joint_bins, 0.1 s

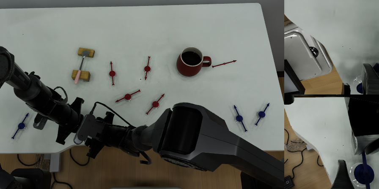R joints 68 149 -71 8 -28 -6, 180 178 44, 28 67 -69, 92 -39 1, 42. L joints -16 125 -31 -77 9 -9, 195 208 45, -6 -16 -99, 94 -35 0, 8. Camera -1 5 855, 35 0 -94, -2 -100 -1

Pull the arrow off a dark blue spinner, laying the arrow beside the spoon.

128 128 128 128 128 128 108 128 128 128 128 128 128 0
